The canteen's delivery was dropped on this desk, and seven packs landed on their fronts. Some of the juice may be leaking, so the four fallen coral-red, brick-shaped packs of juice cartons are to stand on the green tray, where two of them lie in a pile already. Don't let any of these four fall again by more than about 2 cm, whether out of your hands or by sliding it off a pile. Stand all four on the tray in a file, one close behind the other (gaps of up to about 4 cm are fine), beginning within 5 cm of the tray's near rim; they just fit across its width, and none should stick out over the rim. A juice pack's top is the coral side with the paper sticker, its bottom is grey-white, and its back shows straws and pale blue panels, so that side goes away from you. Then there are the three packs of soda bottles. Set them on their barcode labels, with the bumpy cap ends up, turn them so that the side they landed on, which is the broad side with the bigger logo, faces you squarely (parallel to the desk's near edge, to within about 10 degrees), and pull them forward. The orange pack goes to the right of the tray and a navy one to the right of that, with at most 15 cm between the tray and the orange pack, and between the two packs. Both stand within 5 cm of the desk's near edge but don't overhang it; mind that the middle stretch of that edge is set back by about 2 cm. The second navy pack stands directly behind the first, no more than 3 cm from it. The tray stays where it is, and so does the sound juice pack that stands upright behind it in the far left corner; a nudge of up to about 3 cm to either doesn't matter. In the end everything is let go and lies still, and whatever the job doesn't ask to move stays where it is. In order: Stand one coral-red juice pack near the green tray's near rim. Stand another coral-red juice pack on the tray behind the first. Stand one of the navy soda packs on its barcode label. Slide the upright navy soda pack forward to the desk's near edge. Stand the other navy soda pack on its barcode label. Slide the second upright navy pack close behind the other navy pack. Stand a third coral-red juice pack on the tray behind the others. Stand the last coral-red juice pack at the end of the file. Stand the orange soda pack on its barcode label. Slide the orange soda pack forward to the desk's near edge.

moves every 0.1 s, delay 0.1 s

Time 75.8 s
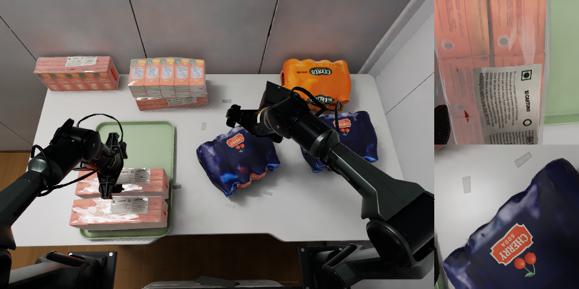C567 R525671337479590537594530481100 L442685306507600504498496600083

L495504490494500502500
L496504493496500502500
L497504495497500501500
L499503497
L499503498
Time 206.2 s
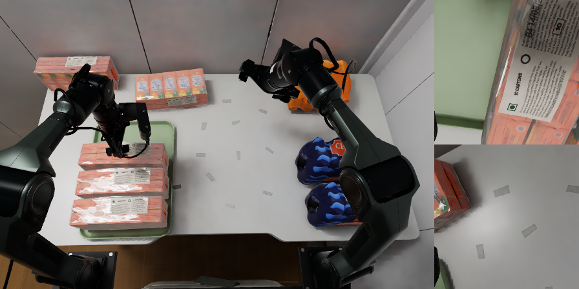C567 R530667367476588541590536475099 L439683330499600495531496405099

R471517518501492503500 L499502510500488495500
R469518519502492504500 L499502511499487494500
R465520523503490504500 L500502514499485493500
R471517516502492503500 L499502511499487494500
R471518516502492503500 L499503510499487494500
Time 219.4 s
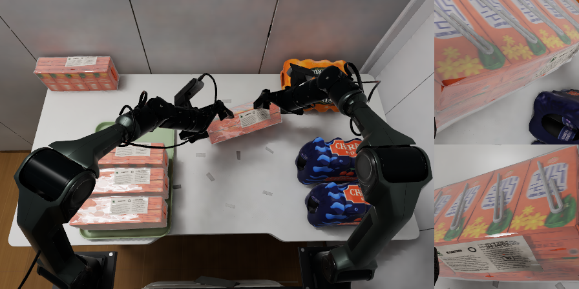C567 R540684359449584520586549514100 L509681344569568527564426522100

R462505482487492507500 L515480507501504492500
R475514491489494504500 L510489509500504495500
R501513504494499500500 L501498510500503498500
R511512509496502499500 L493506510
R512508510497501498500 L490508512499501502500
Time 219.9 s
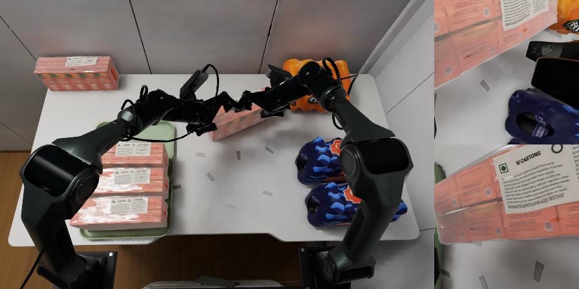C567 R528687356443582508582556515099 L514678347573563525560422519100

R513504508498501498500 L490504510
R514504507498501498500 L489503511
R513504508 L489504510
R513503510 L488504510
R513503512 L488505510499500502500
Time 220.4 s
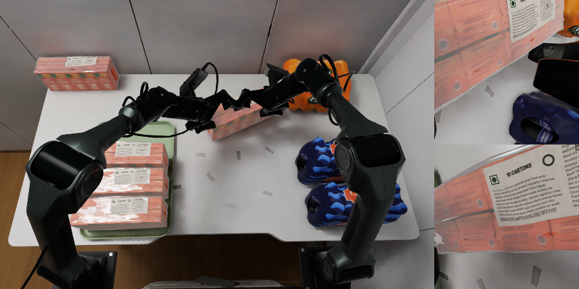C567 R528688358444583504582555513099 L513680350573564525561423520100

R512502514 L488504510
R512502516 L488504510
R512501514502502499500 L489503508
R513500511502502499500 L490503506
R513499508 L491503504
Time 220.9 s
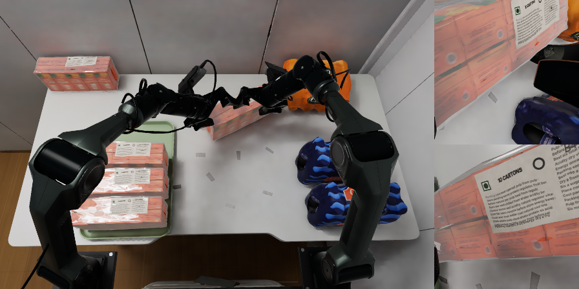C567 R527689360444583504583555512099 L512680352573564524561423519100

R513499507 L491503503
R513499507 L491503503
R513499507 L491503503
R511499506 L492503502
R510499506 L494503502
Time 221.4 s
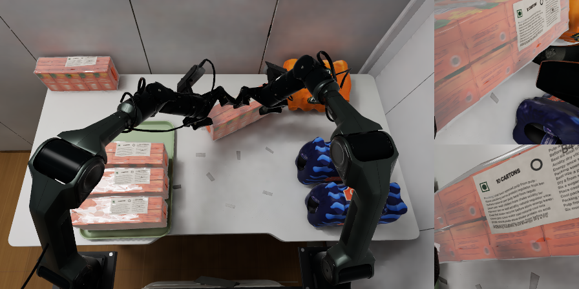C567 R528689361444583504583555512099 L510680353573564524561423520100

R507500504 L496503501
R503500502 L498502500
L499502500
L499502499
L499502500
L499502500
L499502500
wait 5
R504496491 L501499499
R507493481499499500500 L502497499500500499500
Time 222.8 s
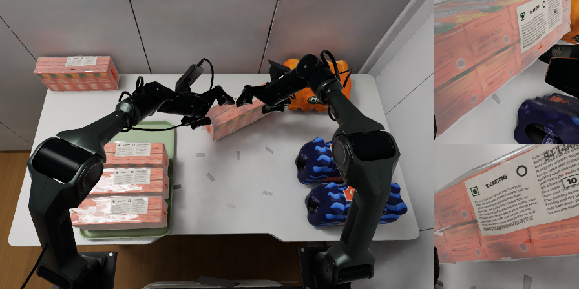C567 R530689362445583506583554513099 L510680353573565524561424520100

R513476483 L499487498
R516461486497499500500 L497476496
R526472489497501497500 L494470495502503500500
R535490488497502493500 L495464494504506501500
R539506488497502491500 L497461494507508501500
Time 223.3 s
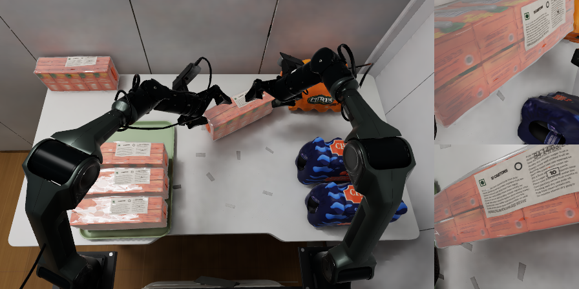C567 R539679362447584511585551515099 L507678352571567522564426519100

R541505487498504488500 L501466497509510502500
R542497486500505487500 L504472500511512503500
R536491487501505488500 L506477501510512503500
R534483485502506487500 L508483502512513505500
R532479483503507485500 L510488503512515506500
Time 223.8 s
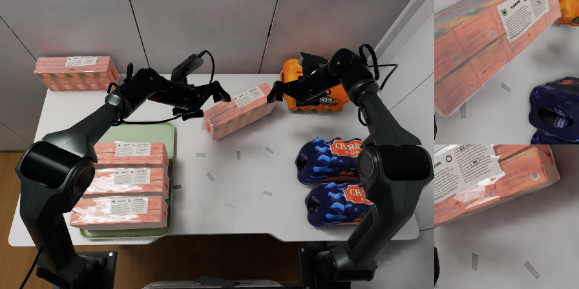C567 R556676360465591520594533512099 L505671353568570520572431499100

R524483484502506488500 L509491502510512504500
R524480483503507488500 L511492501510513504500
R524478481504507487500 L514492501511514505500
R520480482503507489500 L514491500510513504500
R521478482504506489500 L514492500510513505500
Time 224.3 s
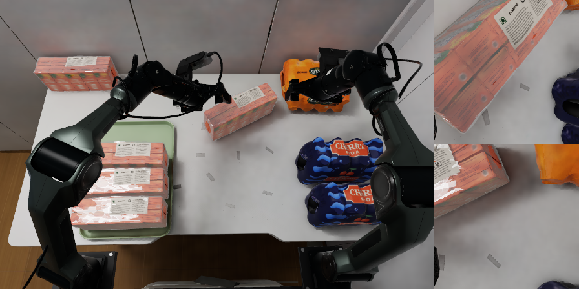C567 R567667358482593532598517507099 L506673355564575517577439481100

R521476481505506489500 L514492501511514505500
R519479481504505490500 L514492501510513504500
R519480482504505491500 L515492501511515505500
R518482483504505491500 L515493502513516507500
R512490486501504494500 L516494502515518508500
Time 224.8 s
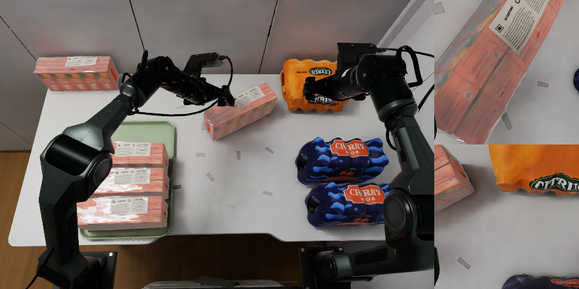C567 R576656354496590543600502503099 L508675357559579516577450460100

R505498489499503497500 L516494502515518509500
R500504491497502500500 L516494502515518509500
R498505491497501500500 L516494502515518509500
R498505491497501500500 L516494501515518509500
R498505492497501500500 L517495501515518509500
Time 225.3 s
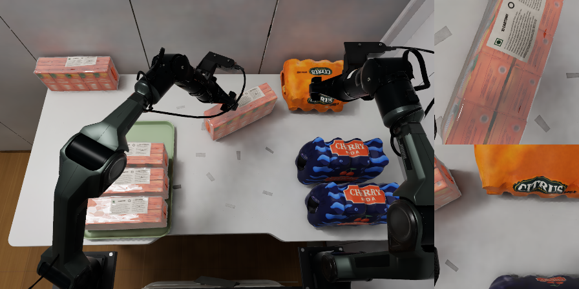C567 R578655353499589545600500502099 L511678360550585518571472435100

R498504493497501500500 L517496501515518510500
R498503495 L517497502515518510500
R499502496 L518501502513517510500
R500501497 L518504502511515509500
L517504501508513507500
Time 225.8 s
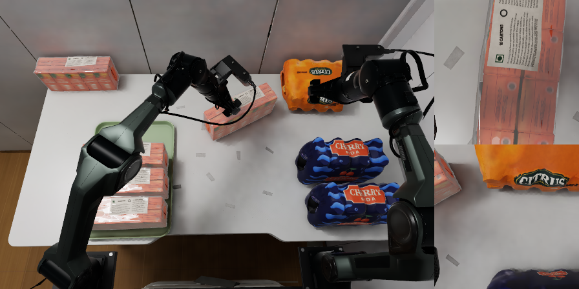C567 R577656352500590543600500501099 L514682363540589523557496418100

L515503499505509504500
L513500498503506502500
L512497497501503500500
L512496497
L512496496500502499500
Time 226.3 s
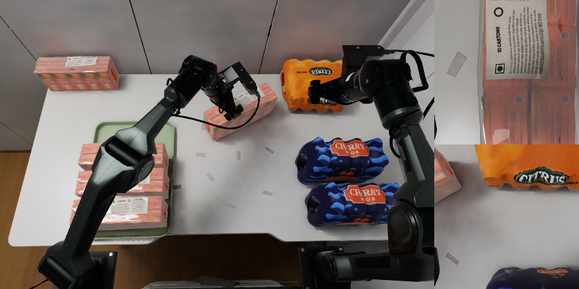C567 R577656352500590543600499501099 L515688364535591522551501414100

L512496496
L512495495
L511492495
L511489495501502497500
L511488496501502497500
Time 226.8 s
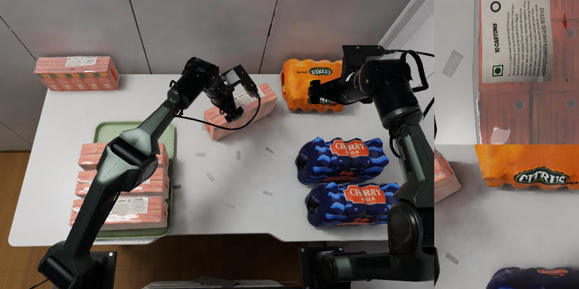C567 R577656352500590543600499501099 L516690364534592521550501413100

L511487496501502497500
L510487495501501497500
L510487495501501497500
L509488495501501497500
L507489497
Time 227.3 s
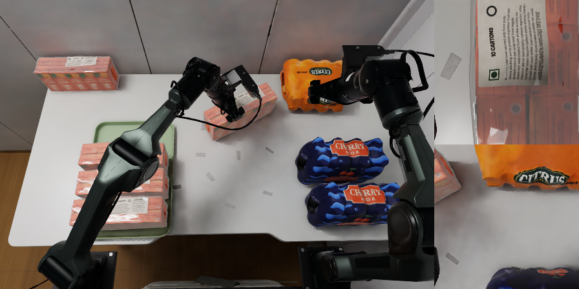C567 R577656352500590543600499501099 L517690364534592521549501413100

L505491499
L502495500
L501498501
hold
hold
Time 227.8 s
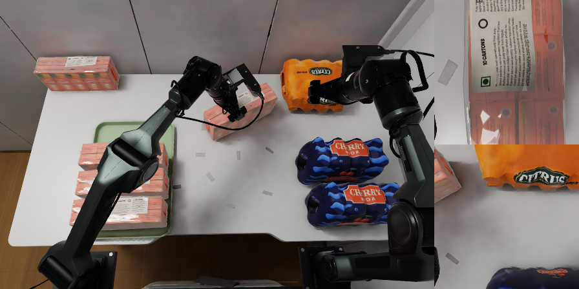C567 R577656352500590543600499501099 L518687363536591521549501413100

hold
L501502501500500501500
L501504501499499502500
L502512501
L500521498497499503500
L499525498497500503500
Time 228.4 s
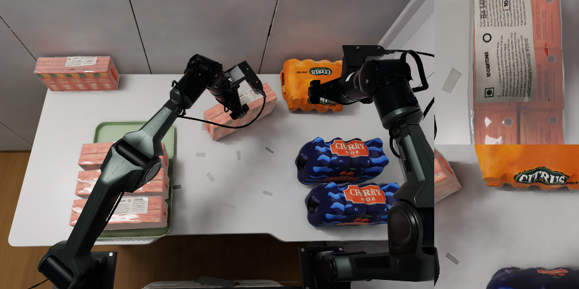C567 R577656352500590543600499501099 L520687364537590522549501413100

L499523500498500503500
L499521501
L500519501
L500517501
L500517501
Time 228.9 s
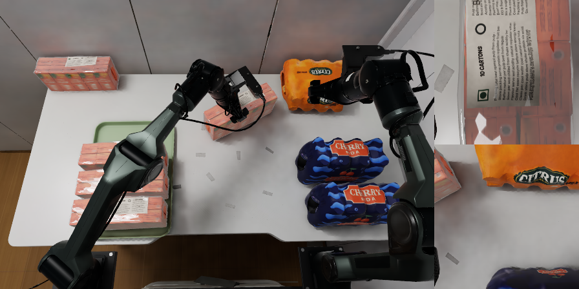C567 R577656352500590543600499501099 L520692364536591521549500413100

L500517500
L499514499
L499512499
L499511499
L499510499
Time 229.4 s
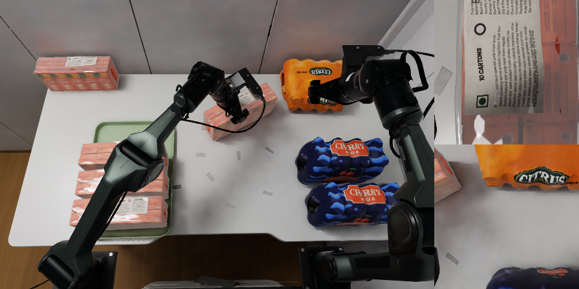C567 R577656352500590543600499501099 L521694365536591521550500413100

L498509499
L498508499
L498506499
L498506499
L498503499
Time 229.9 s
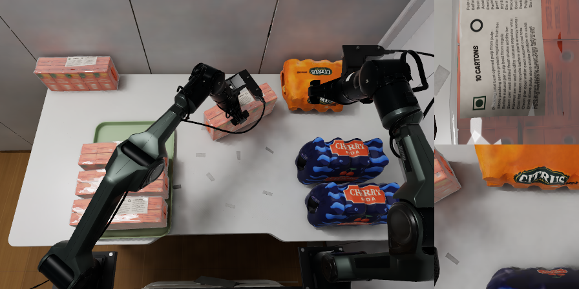C567 R577656352500590543600499501099 L521696364536591520549500413100

hold
L499501499500500500460
L499500500500500500460
L500497501500500499460
L502494502501499499460
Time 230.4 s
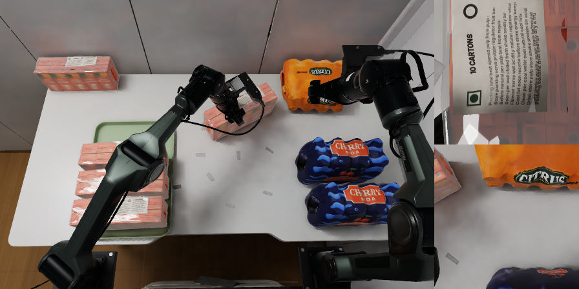C567 R577656352500590543600499501099 L520698364534592519549500413069

L502495502501499499460
L501495502501500499460
L501495502
L501495502
L503478503503499497490
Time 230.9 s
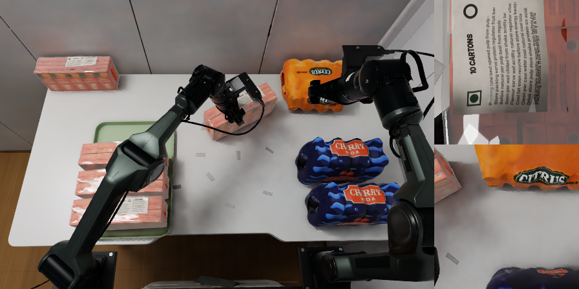C567 R577656352500590543600499501099 L520698364534592519549500413069

L504460504504499495490
L504454503505499495490
L503449502506499495490
L504451503506499494490
L506452504506499493490
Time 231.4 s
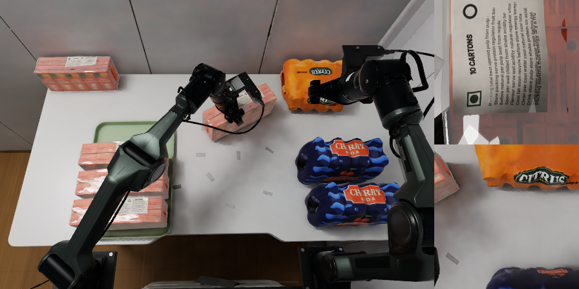C567 R577656352500590543600499501099 L519697363532593517549500413069

L507453506507499492490
L508453507507499492490
L509453508508499492490
L509453508508498491490
L509456508508498491490
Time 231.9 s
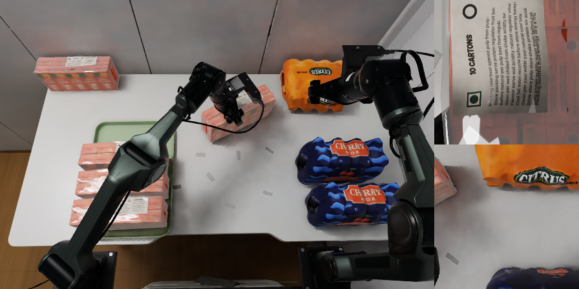C567 R577656352500590543600499501099 L518696362531594516549499413069

L509457509508499491490
L509457509508499492490
L508435509511499490490
L507416508513498488490
L506421506512499489490
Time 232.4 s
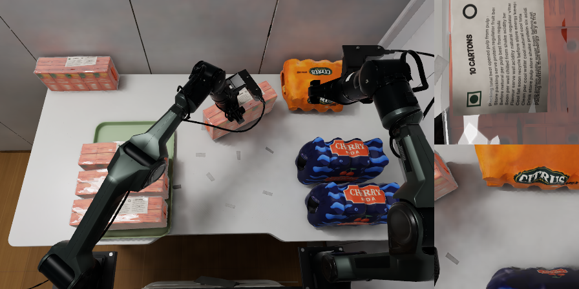C567 R577656352500590543600499501099 L519694363533592519550500413069

L505423505512499490490
L504423505512500490490
L504422505512500490490
L504422505512500490490
L504420505512500490490
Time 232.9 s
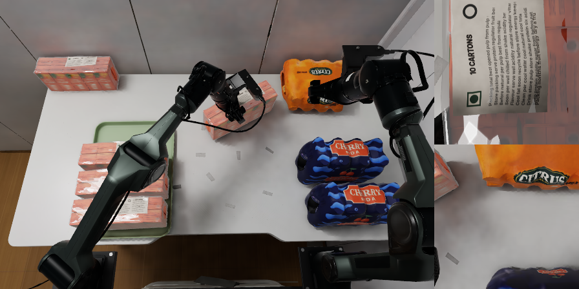C567 R577656352500590543600499501099 L520695363533592519551499414069

L504420505512500491490
L504421505512500491490
L503423504512500491490
L501427502511500492490
L501429502510500493490
